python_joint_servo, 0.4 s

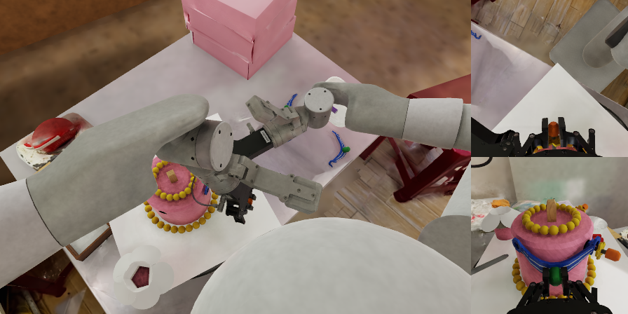R joints 69 64 -93 -103 68 -13 47, 359 -42 275, 0 98 -17, 100 0 0, 16. L joints -119 19 102 -108 -53 32 -61, 251 -67 312, -14 -27 -95, -71 70 -9, 13. Camera 108 37 897, 37 -19 -91, -47 -89 0
right.servo_j([1.196, 1.123, -1.622, -1.792, 1.192, -0.228, 0.822])
right.gripper.move(0.016)
left.servo_j([-2.069, 0.328, 1.775, -1.888, -0.927, 0.554, -1.057])
left.gripper.move(0.013)

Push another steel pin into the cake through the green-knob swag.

right.servo_j([1.182, 1.114, -1.630, -1.782, 1.184, -0.243, 0.814])
right.gripper.move(0.000)
left.servo_j([-2.075, 0.337, 1.785, -1.887, -0.916, 0.549, -1.066])
left.gripper.move(0.000)
